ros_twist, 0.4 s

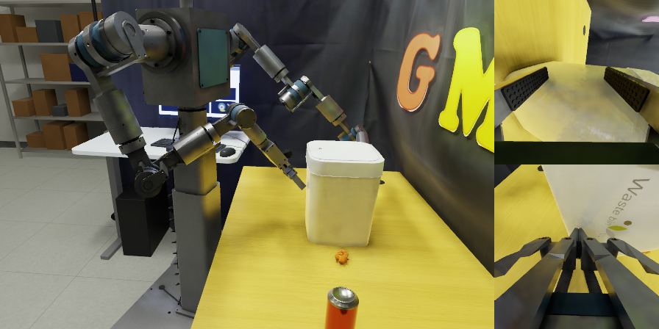R 379 47 153, 50 43 -76, 64 -77 -1, 0. L 605 121 138, 18 -92 -35, 14 -33 93, 93. Base. Camera 591 -1023 620, -34 88 -34, 93 36 0

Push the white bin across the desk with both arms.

right_twist: {linear: {x: 0.002, y: -0.002, z: 0.002}, angular: {x: -0.01, y: 0.01, z: -0.02}}
right_gripper: {position: 0.000}
left_twist: {linear: {x: 0.005, y: -0.007, z: 0.001}, angular: {x: 0.00, y: 0.00, z: 0.00}}
left_gripper: {position: 0.093}
cmd_vel: {linear: {x: 0.000, y: 0.000}, angular: {z: 0.000}}
